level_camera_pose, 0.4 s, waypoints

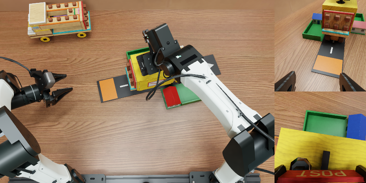R 57 712 375, -21 85 48, 92 1 38, 83. L -242 740 296, 83 32 46, 48 1 -88, 53. Camera 899, 0 94 34, 100 0 0
R514678344479585548592501538083 L440685324583532546548501412053

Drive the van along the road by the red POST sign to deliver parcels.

R512678346463585537571500570042 L440685324583532546548501412054
